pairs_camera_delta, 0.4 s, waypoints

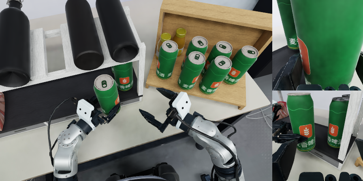R 44 30 547, -79 -47 38, 60 -68 41, 84. L -86 30 610, 59 -67 45, 81 49 -33, 65. Camera 681, 0 -50 -87

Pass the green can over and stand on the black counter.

R: position x=+159 y=-31 z=+27 rotation rx=+1.4 ry=+6.8 rz=+15.6 grip=+2 | L: position x=-74 y=-65 z=+12 rotation rx=+3.2 ry=-12.0 rz=-18.5 grip=-14
